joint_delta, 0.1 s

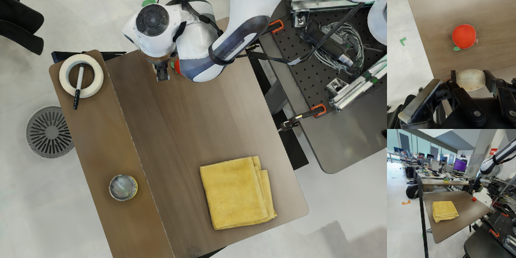R joints -13 40 1 -106 -3 148 4, 625 -136 99, 1 -1 -100, 25 97 -1, 51. Camera 677 220 1402, -5 -12 -99, -93 38 0

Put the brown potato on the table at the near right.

R472425512376493539439460
